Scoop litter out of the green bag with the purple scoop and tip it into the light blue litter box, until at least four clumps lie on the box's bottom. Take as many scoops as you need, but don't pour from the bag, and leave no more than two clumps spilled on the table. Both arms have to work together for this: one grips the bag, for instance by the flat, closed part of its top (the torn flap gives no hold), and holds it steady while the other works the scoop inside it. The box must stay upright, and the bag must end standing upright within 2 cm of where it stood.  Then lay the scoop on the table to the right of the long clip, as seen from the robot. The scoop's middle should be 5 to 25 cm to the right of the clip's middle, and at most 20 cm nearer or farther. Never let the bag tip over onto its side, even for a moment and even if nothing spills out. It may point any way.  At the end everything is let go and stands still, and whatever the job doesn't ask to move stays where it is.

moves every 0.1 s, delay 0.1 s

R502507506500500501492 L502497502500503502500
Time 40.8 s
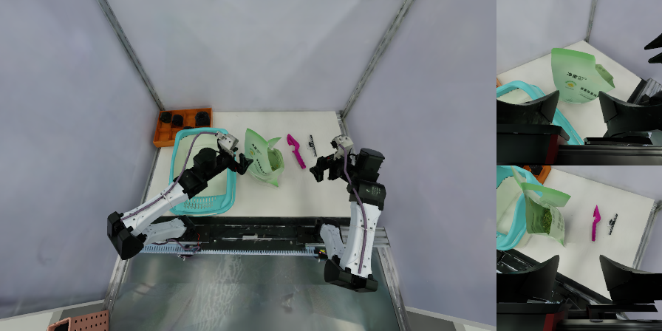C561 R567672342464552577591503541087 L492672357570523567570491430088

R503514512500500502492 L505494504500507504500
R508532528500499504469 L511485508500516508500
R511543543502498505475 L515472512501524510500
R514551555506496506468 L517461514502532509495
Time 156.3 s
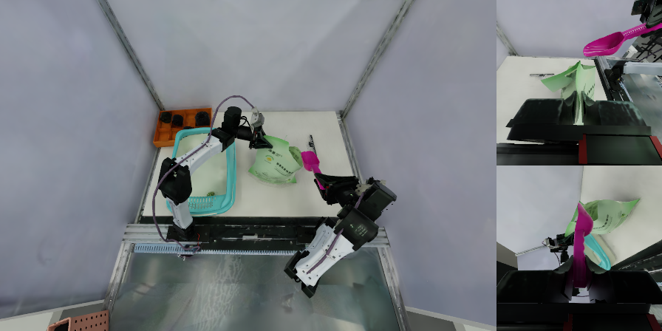C561 R555655321481545587512589456020 L520676370597519482485486402011

R497499498 L496504503
R497499498 L496504502
R497499499 L496504502
L496504502
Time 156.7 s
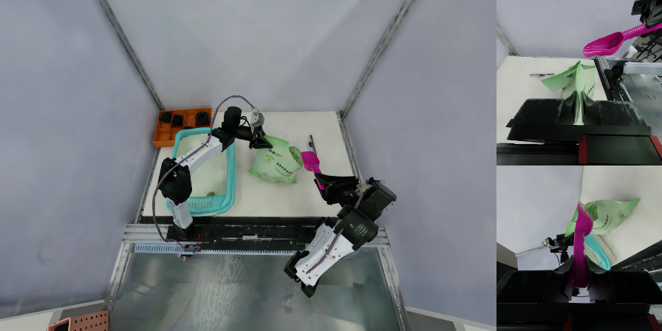C561 R554655321481545587512589456020 L520676370597519482485486402011

L496504502
L496504503
L496504502
L496504502
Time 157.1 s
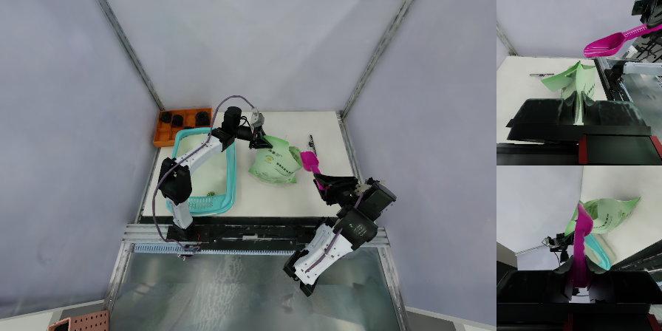C561 R554655321480545587512589456020 L520676370597519482485486402011

L496504502
L496504503
R502500501 L496504503
R502500501 L496504502
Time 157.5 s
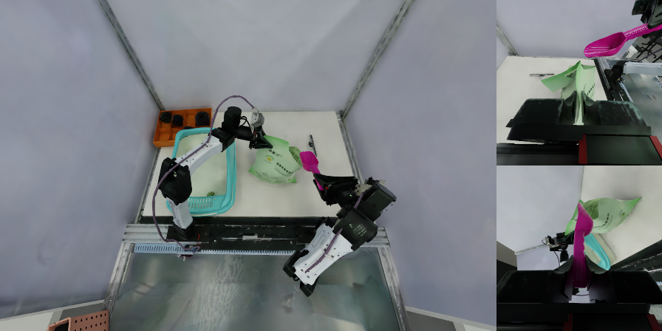C561 R554655320480545587513589457020 L520676370597519482485486402011

L496504502
R502500501 L496504502
R503499500499497495490 L496504502
R505498499499493489490 L496504503
R508494499499483476490 L496504502
R512493498500475464490 L496504502
R515493500502469453490 L496504502
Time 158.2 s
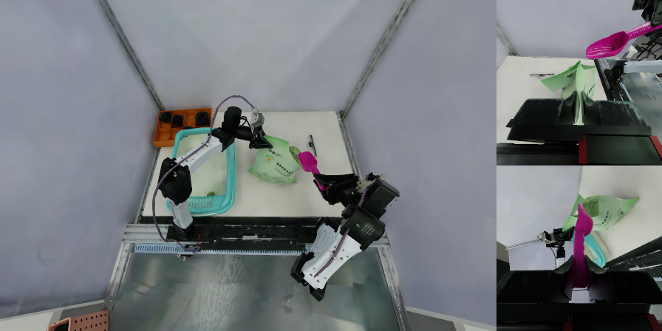C561 R553653320474548584526587458020 L520676370597519482485486402011

R517496500504466447490 L496504502
R517499500507465444490 L496504502
R520497501512467443490 L496504502
R525494506516469443490 L496504503
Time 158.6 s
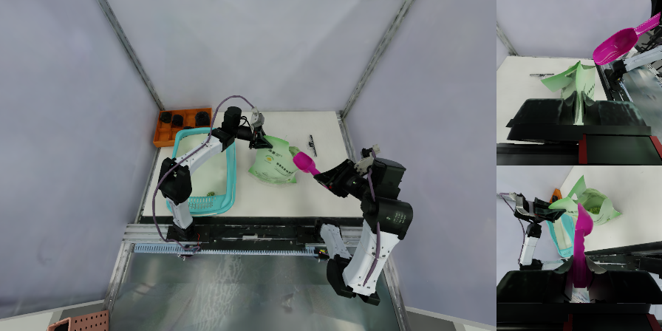C561 R554650318463560571574565483020 L520676370597519482485486402011

R527493509518470444490 L496504502
R526495508516472447490 L496504502
R525498506515474451490 L496504502
R525500504512482461490 L496504502
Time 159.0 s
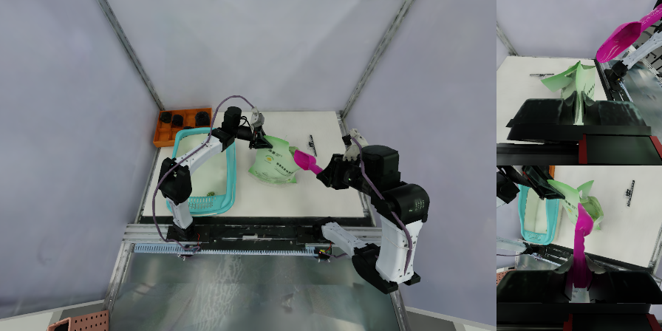C561 R557648319466566567594524525020 L520676370597519482485486402011

R525499503511489470490 L496504503
R522499502508496480490 L496504503
R517499500506499487490 L496504502
R514499500504501492490 L496504503
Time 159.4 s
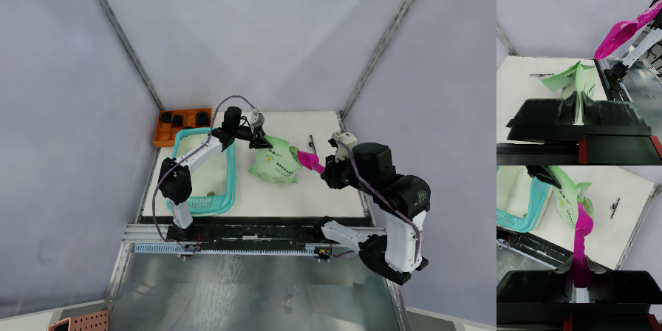C561 R560648320473569567591497540020 L520676370597519482485486402011

R512499500503502494490 L496504502
R510499500503503496490 L496504502
R509498500503503496490 L496504503
R508498500502502497490 L496504503
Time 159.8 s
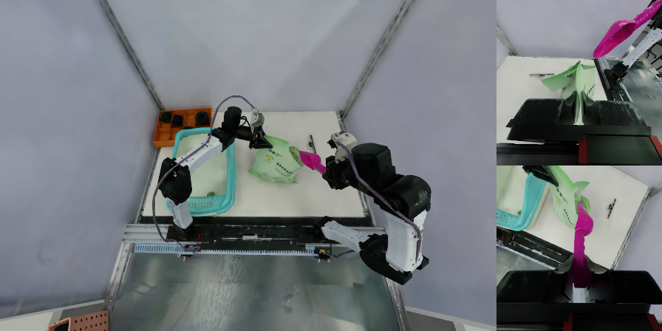C561 R562648320476570568591493541020 L520676370597519482485486402011

R506498499 L496504503
R504499499 L496504502
L496504502
L496504502
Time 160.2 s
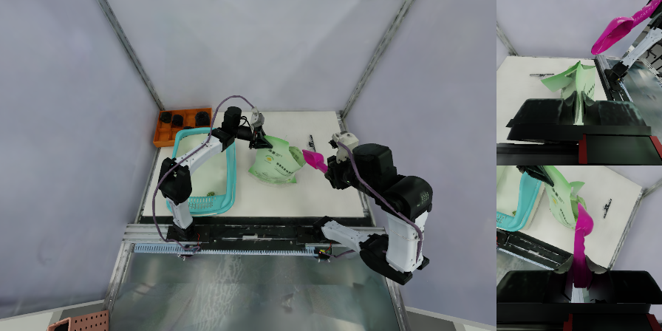C561 R563647320478569569592490539020 L520676370597519482485486402011

L496504502
L496504502
L496504503
L496504503
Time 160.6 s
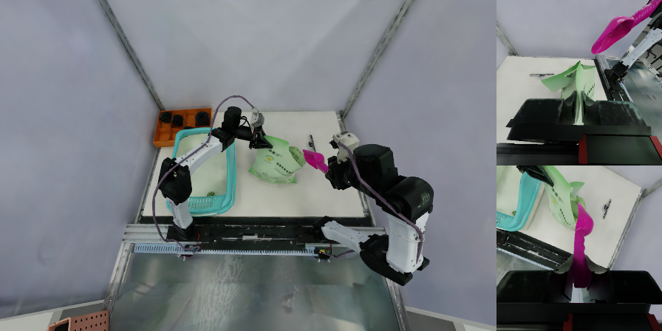C561 R564647320479569569592489539020 L520676370597519482485486402011

L496504502
L496504502
L493504502
L491503501
L483502498501499500490
